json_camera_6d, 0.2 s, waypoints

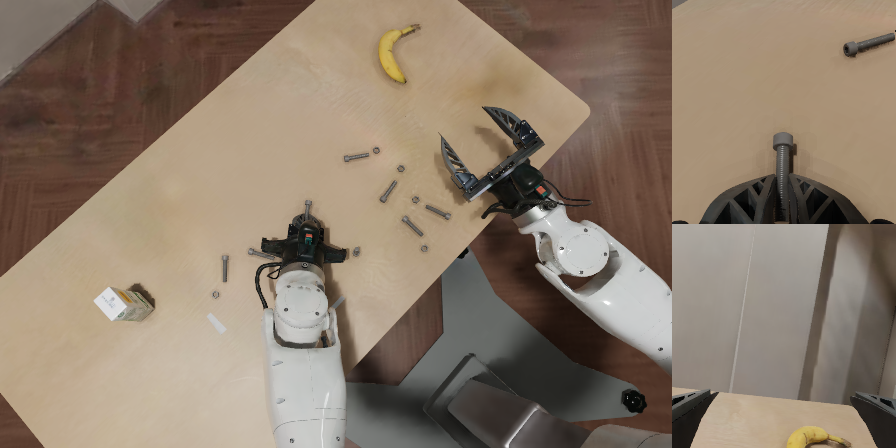R 214 -153 762, -62 -78 8, 78 -62 -3, 79. L -57 -6 895, 1 -61 79, 98 15 10, 6. Camera 892, -1 -23 -97
{"right": {"position": [0.214, -0.153, 0.762], "rotation": [-0.076, -0.044, -0.996, 0.783, -0.622, -0.032], "gripper": 0.079}, "left": {"position": [-0.057, -0.006, 0.895], "rotation": [0.180, -0.776, -0.604, 0.984, 0.149, 0.102], "gripper": 0.006}}

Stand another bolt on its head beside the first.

{"right": {"position": [0.214, -0.153, 0.762], "rotation": [-0.076, -0.044, -0.996, 0.783, -0.622, -0.032], "gripper": 0.079}, "left": {"position": [-0.038, 0.009, 0.866], "rotation": [0.803, -0.532, -0.269, 0.591, 0.647, 0.482], "gripper": 0.000}}
